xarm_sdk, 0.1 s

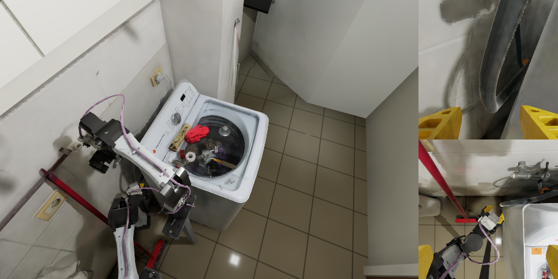R 280 -215 311, 46 2 -89, 1 -100 -2, 94. L 321 -232 -125, 72 -61 -31, -64 -77 2, 49. Camera -216 -4 1006, 20 -51 -84, -93 -37 0
right.set_servo_cartesian([279.6, -215.0, 311.0, -178.9, -27.6, 0.1])
right.set_gripper_position(850)
left.set_servo_cartesian([321.0, -231.9, -124.6, 175.7, -71.7, -35.8])
left.set_gripper_position(440)

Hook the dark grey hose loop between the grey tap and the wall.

right.set_servo_cartesian([279.3, -214.7, 310.8, -178.9, -27.6, 0.1])
left.set_servo_cartesian([346.6, -251.3, -140.9, 169.6, -75.5, -30.5])
left.set_gripper_position(393)
